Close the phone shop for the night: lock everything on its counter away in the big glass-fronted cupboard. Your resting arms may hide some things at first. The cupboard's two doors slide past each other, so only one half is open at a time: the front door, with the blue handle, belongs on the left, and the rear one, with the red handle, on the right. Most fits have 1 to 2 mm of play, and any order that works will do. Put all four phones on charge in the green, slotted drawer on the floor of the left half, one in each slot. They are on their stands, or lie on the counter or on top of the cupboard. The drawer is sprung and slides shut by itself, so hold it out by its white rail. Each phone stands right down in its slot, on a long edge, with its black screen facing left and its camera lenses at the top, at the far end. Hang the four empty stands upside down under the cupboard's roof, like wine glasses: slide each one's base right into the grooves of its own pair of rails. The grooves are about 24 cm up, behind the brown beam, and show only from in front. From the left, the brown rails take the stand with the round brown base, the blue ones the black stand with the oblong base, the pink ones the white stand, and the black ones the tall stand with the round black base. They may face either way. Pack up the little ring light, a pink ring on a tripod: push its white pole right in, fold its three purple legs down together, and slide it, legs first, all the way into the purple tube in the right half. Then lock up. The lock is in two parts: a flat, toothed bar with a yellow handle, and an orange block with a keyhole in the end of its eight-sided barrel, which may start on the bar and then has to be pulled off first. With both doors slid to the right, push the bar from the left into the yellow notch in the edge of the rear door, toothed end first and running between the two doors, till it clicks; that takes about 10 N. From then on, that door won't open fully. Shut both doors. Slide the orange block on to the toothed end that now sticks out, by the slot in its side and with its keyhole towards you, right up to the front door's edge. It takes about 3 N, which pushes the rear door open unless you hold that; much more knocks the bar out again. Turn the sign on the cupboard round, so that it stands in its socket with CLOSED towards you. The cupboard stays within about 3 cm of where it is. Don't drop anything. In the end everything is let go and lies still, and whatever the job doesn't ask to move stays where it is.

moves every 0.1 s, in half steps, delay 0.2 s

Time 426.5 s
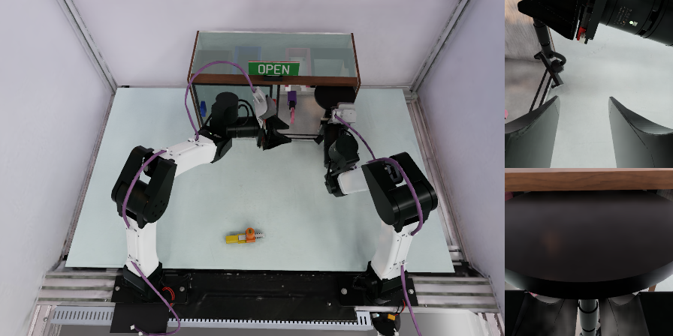C559 R552686418504475597600500496015 L521689394598511514514501401045

R499514503494500500490
R501508502
hold
hold
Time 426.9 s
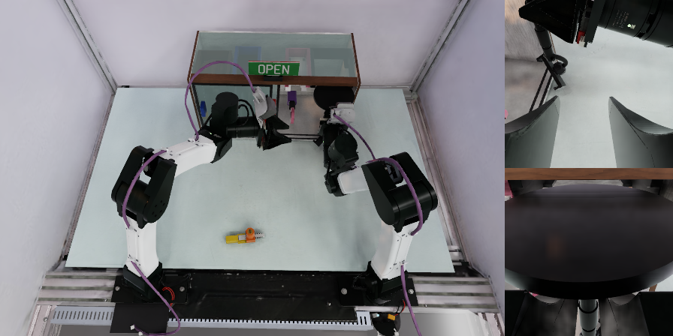C559 R551688419504478597600499496015 L521689394598511514514501401045

hold
hold
hold
hold
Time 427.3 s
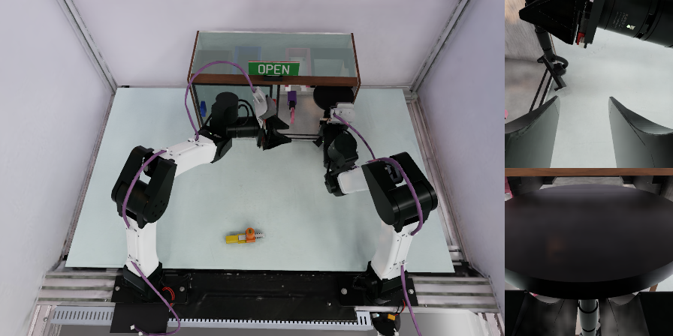C559 R551688419504478598600500496015 L521689394598511514514501401045

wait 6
R499496504
R499496511
R500496515503500501490
R501500516
R502506512
R504504507
R503504503
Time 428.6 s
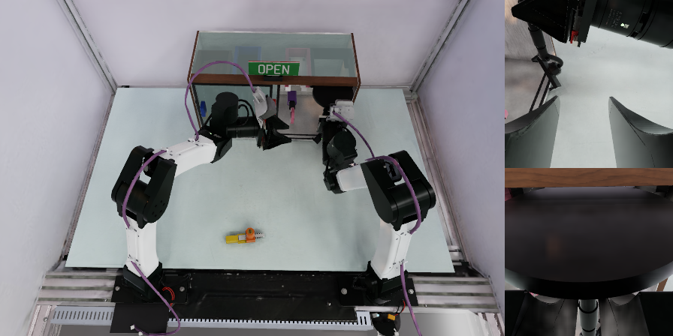C559 R551687421504477597600500496015 L521689394598511514514501401045

R503504501
R503504501
hold
hold
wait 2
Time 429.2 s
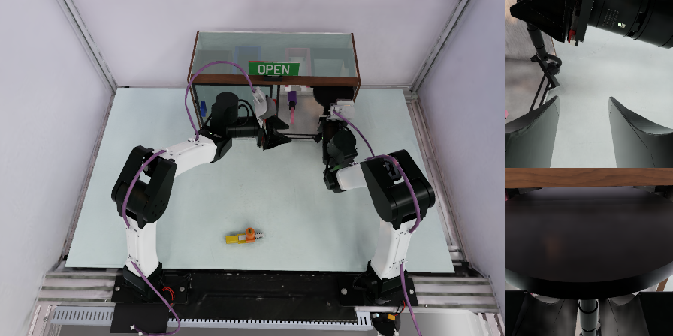C559 R551687421505477597600501495015 L521689394598511514514501401045

R496502499
hold
hold
hold
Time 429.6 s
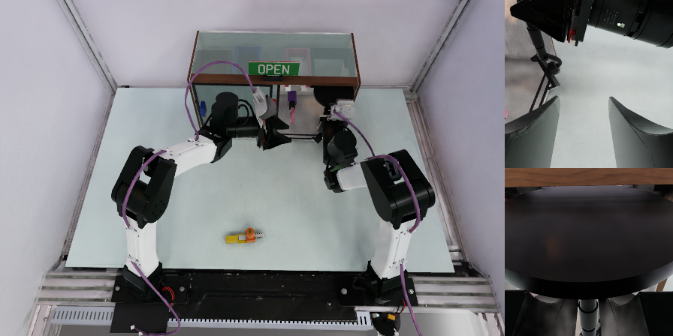C559 R552687421504477597600501496015 L521689394598511514514501401045

R499504504
R499506509
R500506513
R501504516
R503500518
R504498520
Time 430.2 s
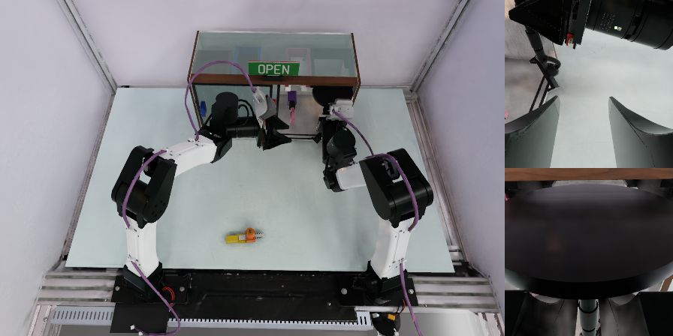C559 R551689422504478597600500496015 L521689394598511514514501401045

R505500515
R503502516
R503502516
R501502516
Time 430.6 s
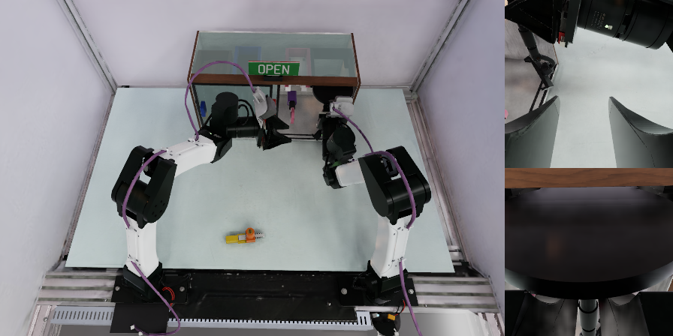C559 R551688425504477597600501496015 L521689394598511514514501401045

R502500518
R502502518
R502500518
R503500518
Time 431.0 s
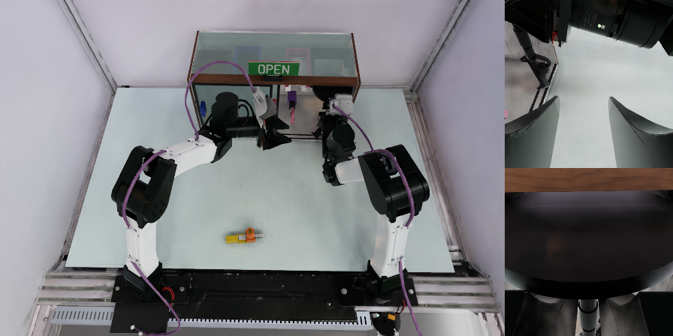C559 R551688427504477597600501496015 L521689394598511514514501401045

R503500518
R503500518
R502498520
R502498520
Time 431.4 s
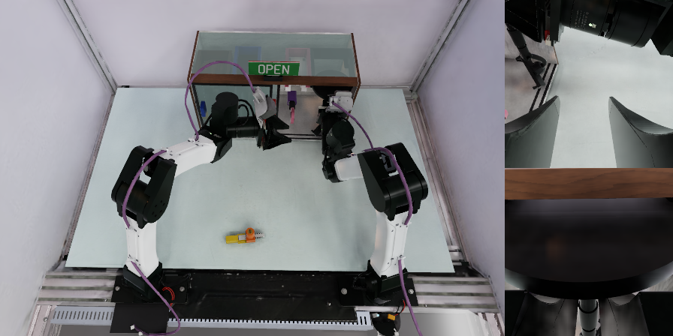C559 R551688430504477597600500496015 L521689394598511514514501401045

R503498518
R503496518
R502496518
R502496518
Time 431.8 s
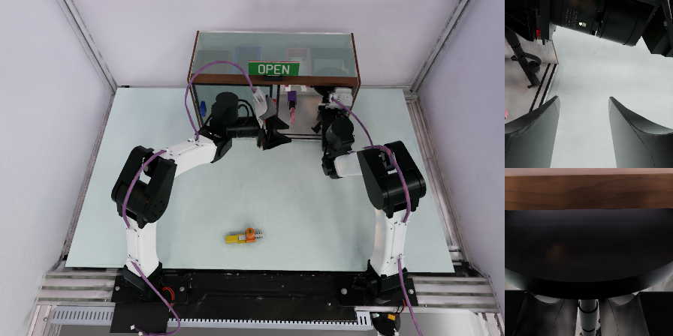C559 R552688432504477597600500496015 L521689394598511514514501401045

R502496518
R502496518
R502494518
R502496518
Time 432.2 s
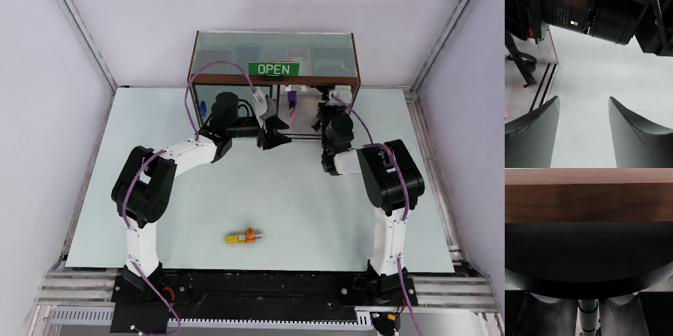C559 R552688435504478597600500496015 L521689394598511514514501401045

R502496518
R502496518
R502496518
R502496518
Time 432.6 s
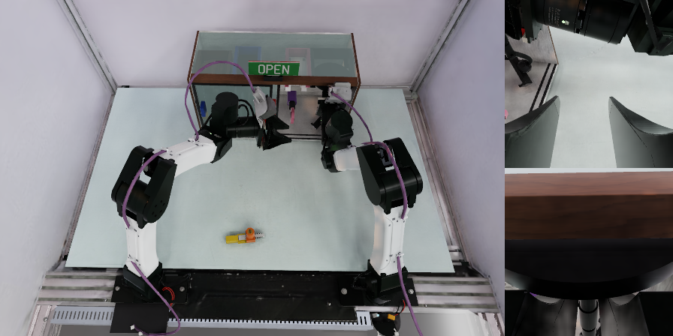C559 R552688437504478597600500496015 L521689394598511514514501401045

R501496516
R502496518
R502496518502500499490
R502496518
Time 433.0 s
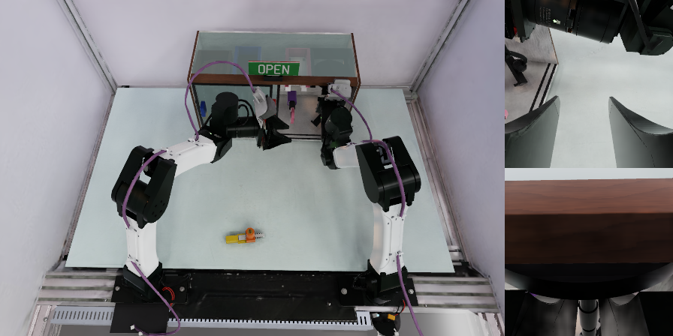C559 R552688440504478597600500496015 L521689394598511514514501401045

R502496518
R502496518
R502496518
R502496518
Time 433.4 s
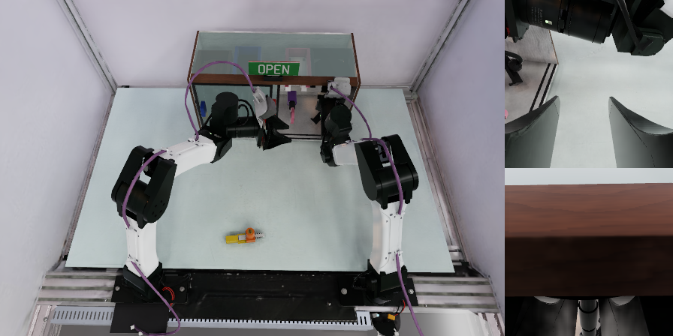C559 R552688443504477597600500496015 L521689394598511514514501401045

R502498518
R502498518
R502498518
R502498518
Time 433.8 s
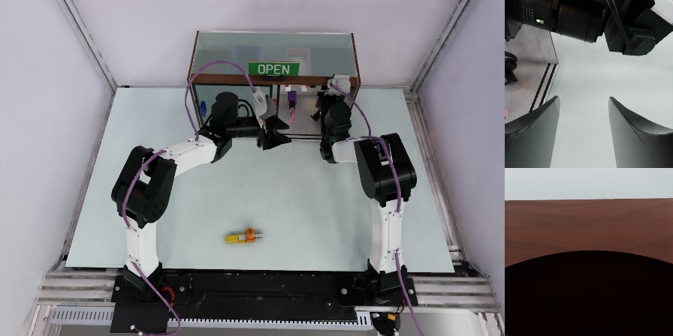C559 R552688445504476597600500496015 L521689394598511514514501401045

R502498518
R500498515
R500500500
hold
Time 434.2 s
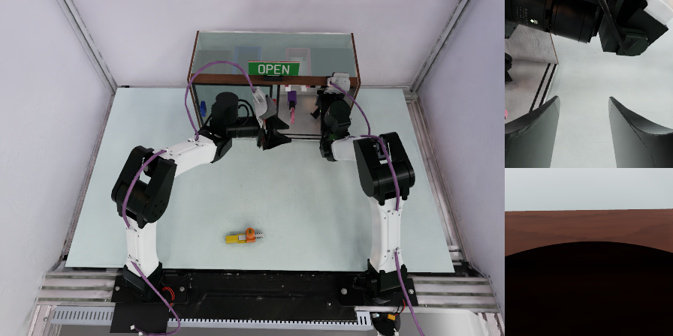C559 R552688447504476597600501496015 L521689394598511514514501401045

R501500497
hold
R499500498500500500526
R499500498500500500526
R501500497500500500524
R502508499
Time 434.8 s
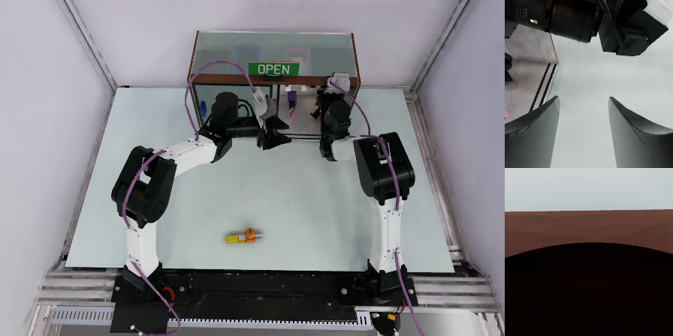C559 R552688447504475597600501496027 L521689394598511514514501401045

R502514499493500498500
R502514499493500498500
R502514499493500498500
R502514499493500498500
R502514499
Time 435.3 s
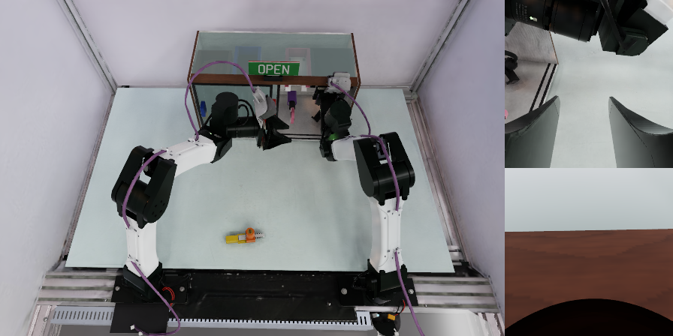C559 R552687447504474596600501496040 L521689394598511514514501401045

R502500472500504500500
R501486443507506502500
R502482439508506504500
R504474425509506503500
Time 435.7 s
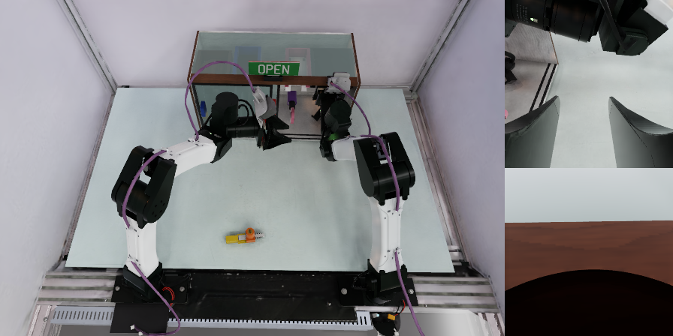C559 R552688446504475597600501496040 L521689394598511514514501401045

R500470418511506503500
R501482430509506501500
R500486433507506502500
R502490441507506502500
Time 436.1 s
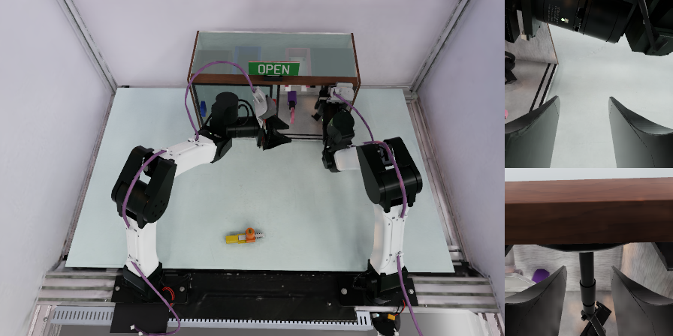C559 R553687436504475597600502496040 L521689394598511514514501401045

R503498436504506501500
R503494449504506501500
R501496458504506499500
R501502464501504497500
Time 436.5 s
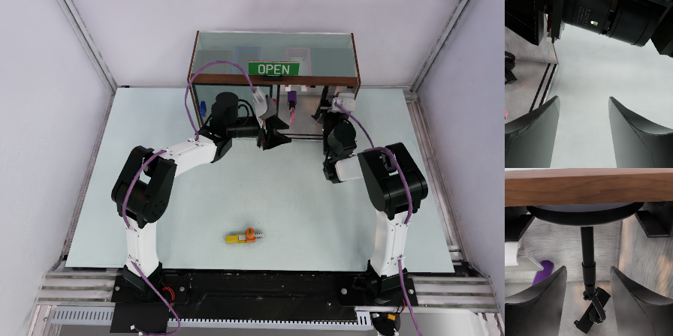C559 R552687428504474596600503496040 L521689394598511514514501401045

R502510466499504496500
R501510468497504497500
R499508471497502497500
R499508471
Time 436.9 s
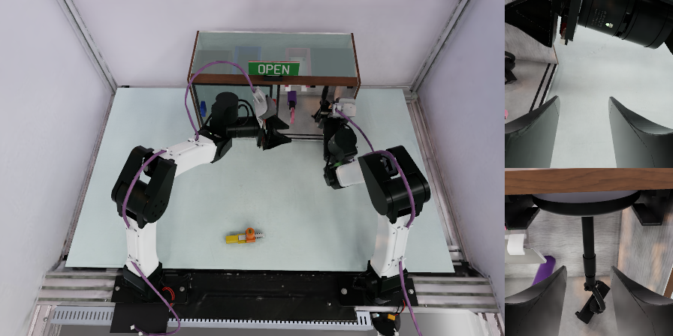C559 R552687424504474596600503497040 L521689394598511514514501401045

R499510471497502497500
R499512475
R498508480
R499504484
